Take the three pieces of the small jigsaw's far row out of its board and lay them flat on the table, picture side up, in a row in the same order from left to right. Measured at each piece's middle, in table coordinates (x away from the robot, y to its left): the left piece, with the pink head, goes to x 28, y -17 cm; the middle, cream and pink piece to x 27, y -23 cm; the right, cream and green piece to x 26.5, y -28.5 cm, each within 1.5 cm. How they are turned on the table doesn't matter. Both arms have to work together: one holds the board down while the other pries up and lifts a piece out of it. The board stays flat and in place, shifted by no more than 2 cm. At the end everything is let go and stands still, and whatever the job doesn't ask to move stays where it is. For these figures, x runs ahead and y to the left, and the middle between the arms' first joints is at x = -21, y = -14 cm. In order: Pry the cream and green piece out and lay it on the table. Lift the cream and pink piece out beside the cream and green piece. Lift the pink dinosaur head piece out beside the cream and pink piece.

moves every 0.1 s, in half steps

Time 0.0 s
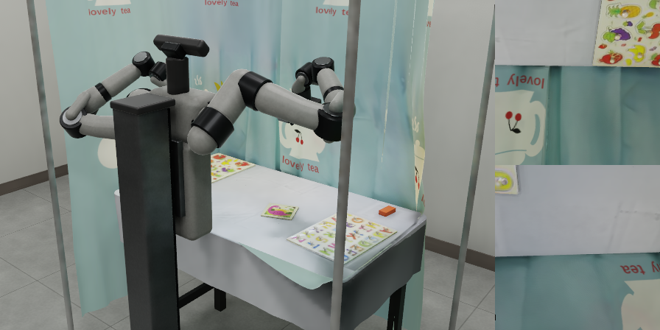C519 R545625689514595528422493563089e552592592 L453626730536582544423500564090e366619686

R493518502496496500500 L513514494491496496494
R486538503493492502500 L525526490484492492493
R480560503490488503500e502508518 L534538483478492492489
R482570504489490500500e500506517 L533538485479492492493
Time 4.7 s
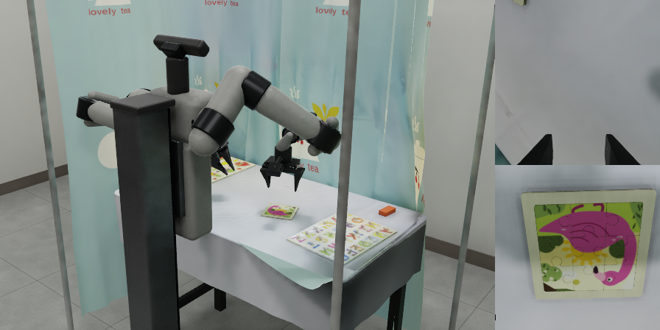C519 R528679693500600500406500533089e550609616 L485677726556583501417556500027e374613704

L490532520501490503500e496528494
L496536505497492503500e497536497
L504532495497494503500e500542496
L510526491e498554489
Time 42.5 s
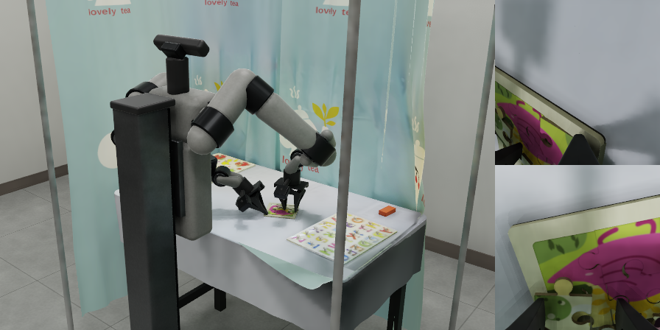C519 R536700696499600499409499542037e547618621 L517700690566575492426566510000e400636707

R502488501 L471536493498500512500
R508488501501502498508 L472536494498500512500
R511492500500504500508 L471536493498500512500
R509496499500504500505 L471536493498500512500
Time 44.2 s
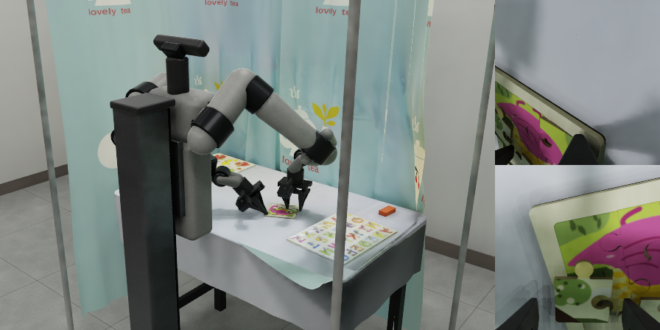C519 R539699697500600499410500543044e547618622 L517700690566575492426566510000e400636707

L471536493498500512500
L471536493498502512500
R500502500500504500500 L471536493498502512500
R498504499500506500500 L471536493498500512500
R497506501 L471536493498500512500
R498508499 L472536494498500512500
R499508497 L471536493498500512500
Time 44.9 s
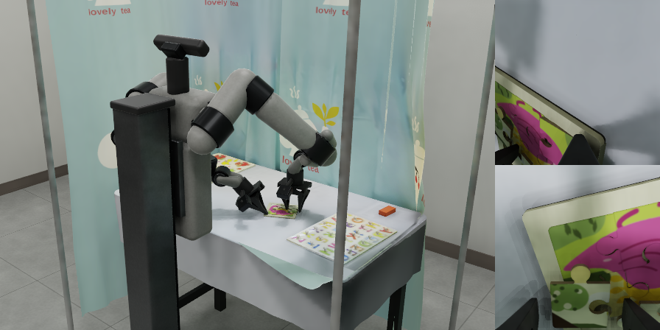C519 R539700697499600500410499544044e547618621 L517700690566575492426566510000e400636707

R500508500 L470536495498500512500
R502504501 L471536493498500512500
L471536493498500512500
L471536493498500512500
L470536495500500513500
L471536493498500512500
L471538493498500512500
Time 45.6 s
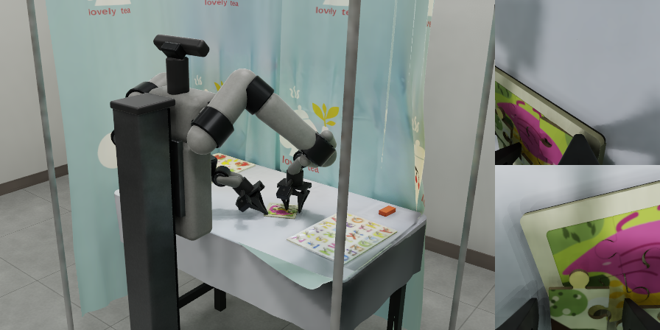C519 R538701697499600500410499544044e547619621 L517700690566575492426566510000e400636707

L471536493498500512500
L471536493498500512500
L471536493498502512500
R500504500500500500496 L471536493498502512500
R500504500 L470536495498500512500
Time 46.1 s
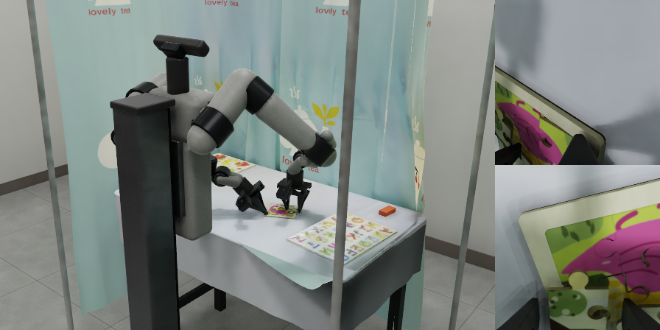C519 R538701697499600500410499545041e547619622 L517700690566575492426566510000e400636707

R501504498 L472536496500500513500
R503506497 L471536493498500512500
R503506497498502499495 L471536493498500512500
R503506497498502499495 L471536493498500512500
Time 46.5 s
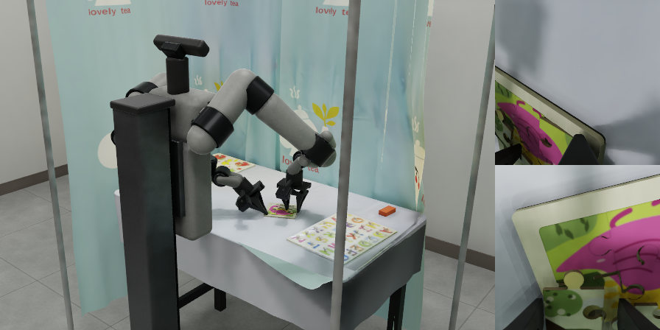C519 R538701697499600500410499544038e546619622 L517700690566575492426566510000e400636707

R504504495498502499492 L471536493498500512500
R504504495498502499492 L471536493498500512500
R504504495498502499492 L471536493498500512500
R503504497498500499492 L471536493498500512500
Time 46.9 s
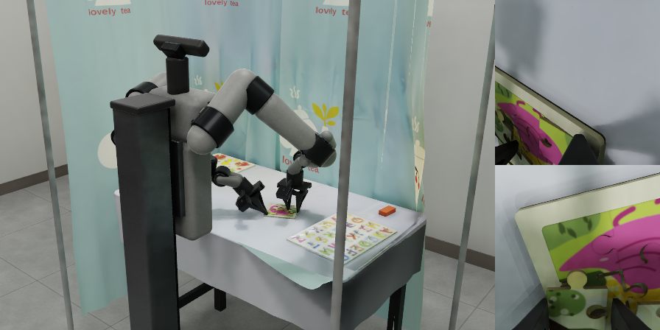C519 R539701697499600500411499545031e546619622 L517700690566575492426566510000e400636707

R503502497498500499492 L471536493498500512500
R501502496500500500492 L471536493498500512500
R501502498500500500492 L471536493498500512500
R499502497500500500492 L471536493498500512500
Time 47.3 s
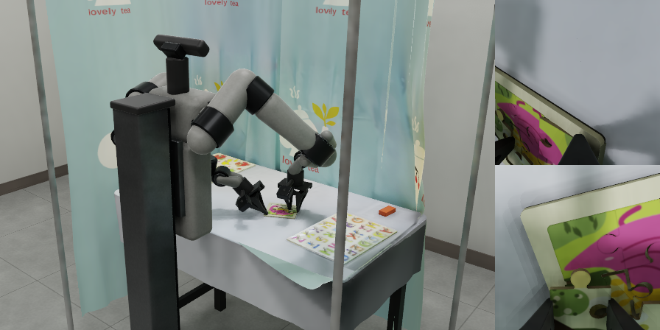C519 R539701697499600500411499545027e546619622 L517700690566575492426566510000e400636707

R498504499498500499495 L471536493498502512500
R498502499500500500495 L471536493498502512500
R499502497500500500506 L471536493500500513500
L471536493498500512500
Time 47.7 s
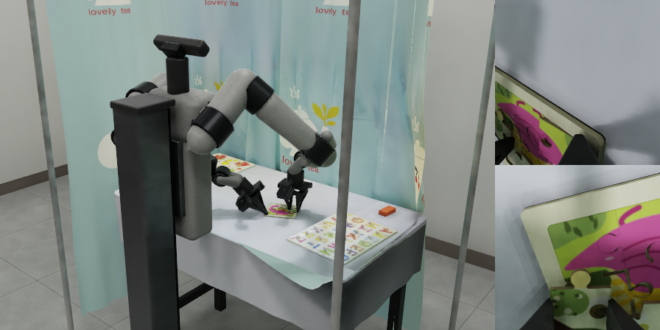C519 R539701697499600500411499545027e547619622 L517700690566575492426566510000e400636707

L471536493498500512500
L471536493498500512500
R496502499 L471536493498500512500
R496502499 L471536493498500512500
R496502499 L471536493498500512500
L471536493498500512500
R500500500 L471536493498500512500
R503496499 L471536493498500512500
R504490500 L471536493498500512500
R503486497 L471536493498502512500
R504474500 L471536493498502512500
R507464498499502502500 L471536493498500512500
R524454509500502500500 L471536493498500512500
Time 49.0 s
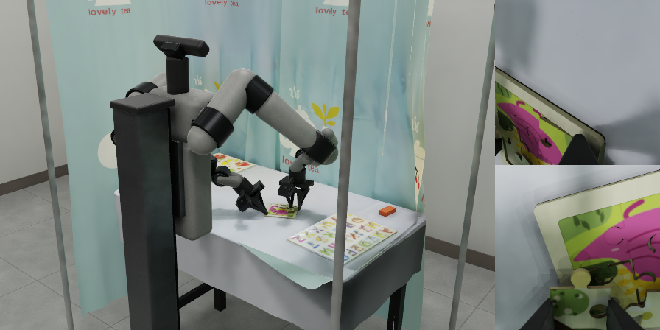C519 R540698697498600499412499547027e547617622 L517700690566575492426566510000e400636707

R537452514501502498500 L471536493500500513500
R549464516498504499500 L471536493498500512500
R553472524500504500500 L471536493498502512500
R547490528502504501500 L471536493498500512500
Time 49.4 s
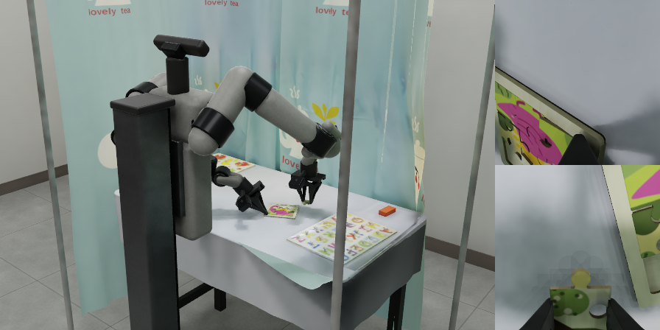C519 R552694699500600498414501551027e547614625 L517700690566575492426567510000e400636707

R537502527 L471536493498500512500
R519504518 L470536495500500513500
R506510513500498504500 L471536493498500512500
R501518509500500504500 L471536493498500512500
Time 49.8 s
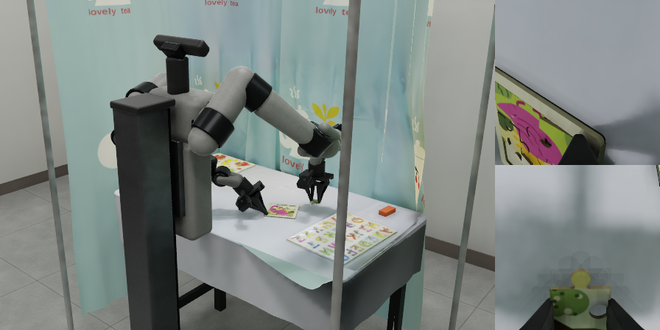C519 R558695702501600499415501553027e546616630 L517700690566575492426567510000e400636707

R504518508 L471536493498502512500
R495510507 L471536493498500512500
R493506506 L471536493498500512500
R493506506e499494508 L470536495500500513500
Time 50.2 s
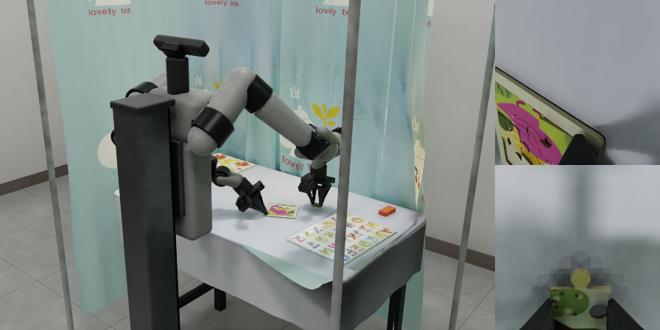C519 R559698703501600499415501553027e544618632 L517700690566575492426567510000e400636707

R494510504e499492508 L471536493498500512500
R497508503 L471536493498500512500
R498500512 L471536493498500512500
R496500511 L471536493498502512500
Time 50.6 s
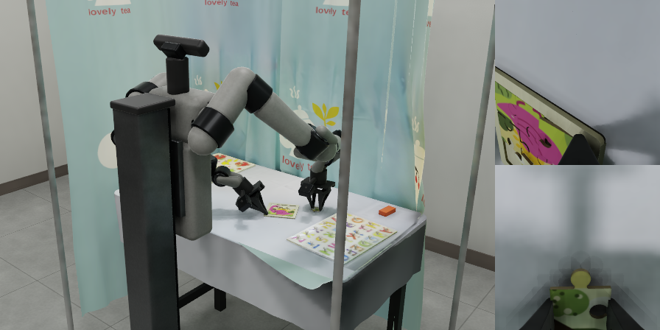C519 R559701701500600498415501552027e544618633 L517700690566575492426567510000e400636707

R496500511 L471536493498502512500
R496498511 L471536493498500512500
R496498511e500492504 L471536493498500512500
R496498511 L471536493498500512500
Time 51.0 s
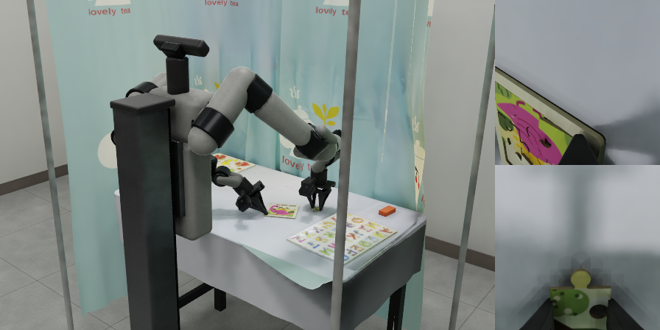C519 R559701702499600498415500552027e544617633 L517700690566575492426567510000e400636707

R498496512 L471536493498500512500
R496496511 L471536493498500512500
R496496511 L471536493500500513500
R496496511 L471536493498500512500
R496496511 L471536493498500512500
R496496511504500500516 L471536493498502512500
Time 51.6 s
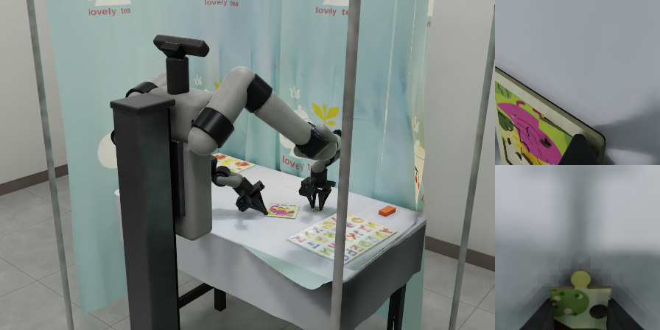C519 R559701702499600498415500552029e544617634 L517700690566575492426567510000e400636707

R496496511504500500516 L471536493498502512500
R497496507502500501511 L471536493498500512500
R495494502 L471536493498500512500
R497490503 L470536495500500513500
R495490502 L471536493498500512500
R496486499 L471536493498500512500
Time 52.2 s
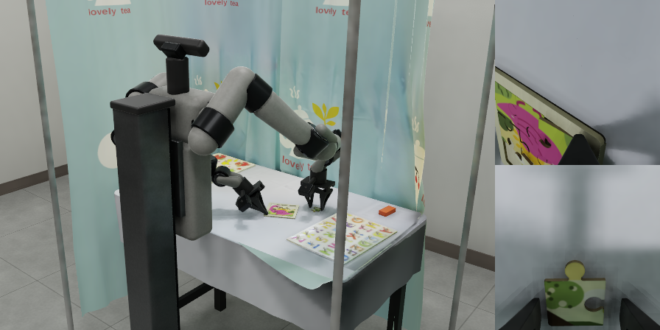C519 R559701703499600499415500553041e544617634 L517700690566575492426567510000e400636707

R497478501e507474498 L471536493498500512500
R498464499e511462493 L471536493498500512500
R498450506 L471536493498502512500
R476444502503498497500 L471536493498502512500
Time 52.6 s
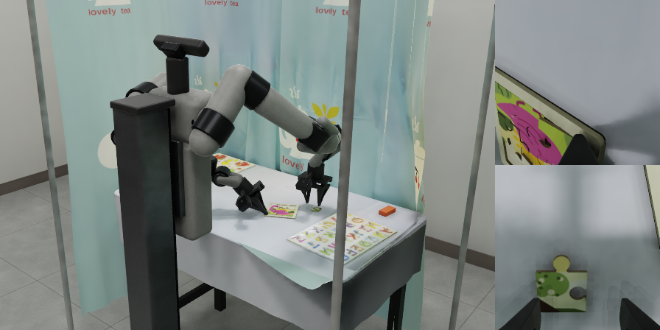C519 R555696703498600499414499552041e545612632 L517700690566575492426567510000e400636707

R449444500 L471536493498500512500
R430460497501494498500 L471536493498500512500
R439474498501494498500 L471536493498500512500
R456486496 L471536493498500512500
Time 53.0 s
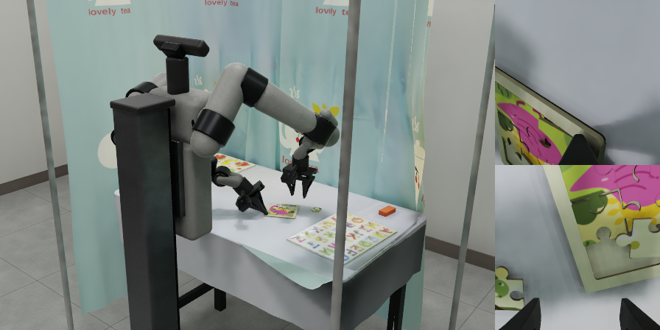C519 R541690702498600500412498548041e547607628 L517700690566575492426567510000e400636707

R455500496501498498500 L471536493498500512500
R456506498499498497500 L471536493498500512500
R450510496498496499500 L471536493498500512500
R470504501 L471536493498500512500
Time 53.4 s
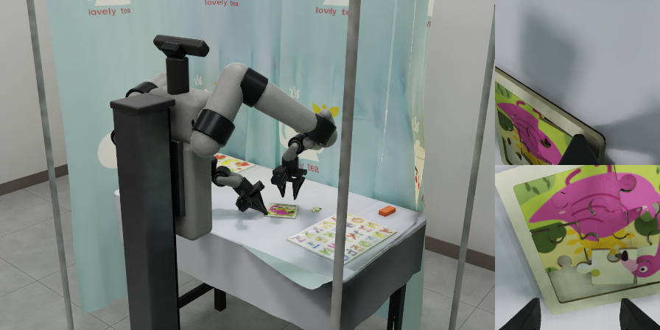C519 R534691702500600499411500546041e547607627 L517700690566575492426567510000e400636707

R473508503502498501500 L471536493498500512500
R480518501500498500500 L471536493498500512500
R477522498 L471536493498500512500
R485514499 L471536493498500512500
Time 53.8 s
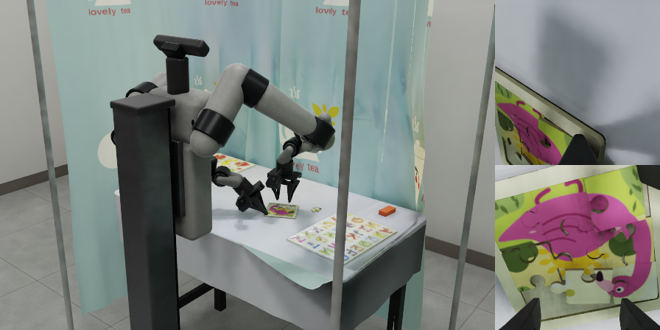C519 R530694702499600499411500545041e547609627 L517700690566575492426567510000e400636707

R493510502500498500500 L471536493498500512500
R497512503 L471536493498500512500
R493514502 L471536493498500512500
R497512501 L471536493498500512500
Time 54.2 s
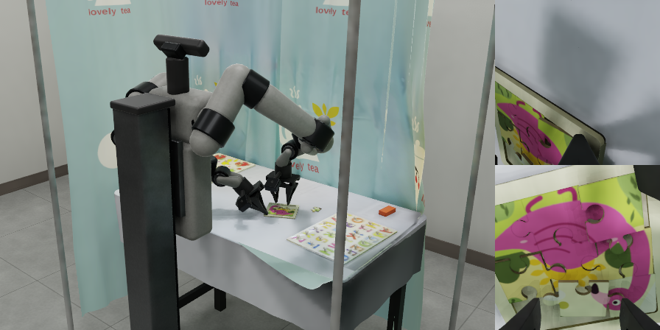C519 R529696702500600499410500544041e546611628 L517700690566575492426567510000e400636707

R499510502 L471536493498502512500
R499510502 L471536493498502512500
R497510503 L471536493498500512500
R497506503 L471536493498500512500
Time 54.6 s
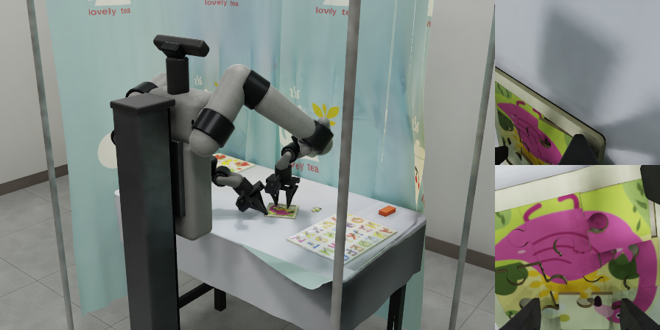C519 R529698701500600499410501544041e546612628 L517700690566575492426567510000e400636707

L470536495500500513500
L471536493498500512500
L471536493498500512500
L471536493498500512500
L471536493498500512500
L471536493498502512500
L471536493498500512500
R501498503500502500500 L471536493498500512500
R502498505500504500500 L471536493498500512500
R502502505 L471536493498500512500
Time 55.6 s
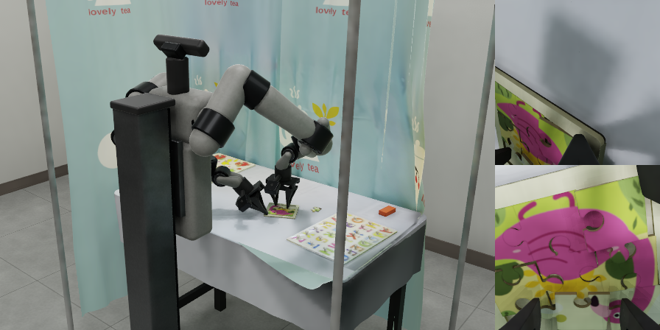C519 R529699702500600499410500544041e546612628 L517700690566575492426567510000e400636707

R501504503 L471536493500500513500
R500506500 L471536493498500512500
R500506500 L471536493498500512500
R502508501 L471536493498500512500
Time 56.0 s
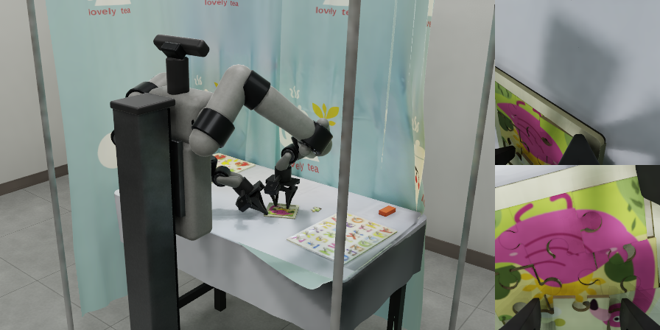C519 R529699702499600499411500545041e546613628 L517700690566575492426567510000e400636707

R501508503 L471536493498502512500
R499508502 L471536493498502512500
R499506502 L471536493498500512500
R499504502 L471536493498500512500
